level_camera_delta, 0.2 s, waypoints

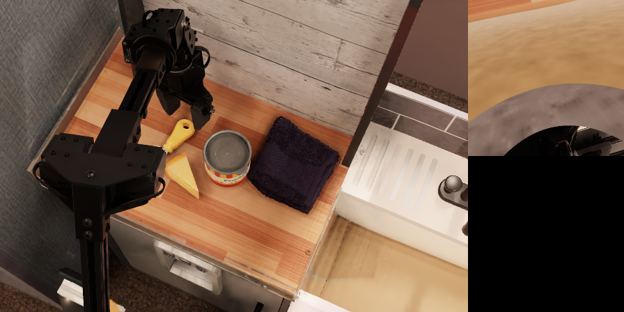R -66 819 403, 7 97 -24, 81 -20 -56, 42. Camera 866, 0 93 38, 100 0 0

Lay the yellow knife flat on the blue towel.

R497501504501500500498
